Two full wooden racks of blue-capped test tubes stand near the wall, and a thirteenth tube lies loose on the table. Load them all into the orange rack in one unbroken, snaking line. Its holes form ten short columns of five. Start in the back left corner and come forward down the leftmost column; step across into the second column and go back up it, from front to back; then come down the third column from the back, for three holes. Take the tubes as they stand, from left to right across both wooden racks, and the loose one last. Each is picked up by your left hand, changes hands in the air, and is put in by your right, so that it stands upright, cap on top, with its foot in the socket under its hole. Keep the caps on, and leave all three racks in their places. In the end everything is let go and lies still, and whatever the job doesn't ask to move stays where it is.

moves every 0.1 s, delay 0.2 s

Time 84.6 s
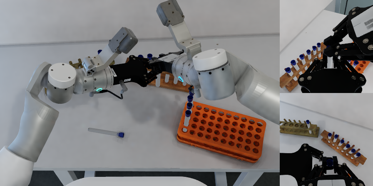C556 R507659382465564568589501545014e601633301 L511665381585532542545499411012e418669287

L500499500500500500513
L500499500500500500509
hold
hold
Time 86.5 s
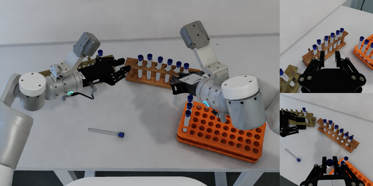C556 R519661368466564569590500544014e614633289 L487674391578530554557500418023e410670281

R514502483 L471521518500493501500
R509501489 L481515511499496500500
R504501493 L481515511499496500500
R503500494 L476517515500495500500
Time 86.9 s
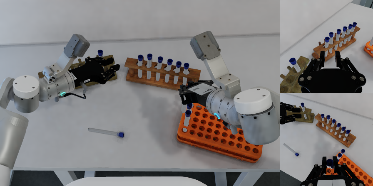C556 R524662362467564569590498544014e619632284 L479680397575530560562500422023e410670280

R504500494 L473519517500494500500
R503500496 L483512511500496500500
R500500498 L486510509500496500500
L485510510500496500500
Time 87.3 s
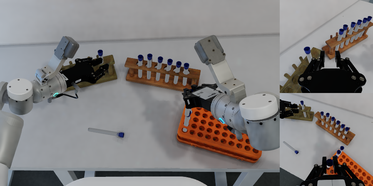C556 R526662360467564569590498544014e620631281 L470686402571530564567500426023e410670281

L485511510499496500500
L488508508
L490506506500498500500
L492506505
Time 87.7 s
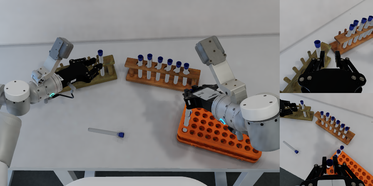C556 R526662360467564569590499544014e621631281 L464690406567530568571499429023e411670281

L496504503
L496503503500499500500
L496504503
L495505504500498500500
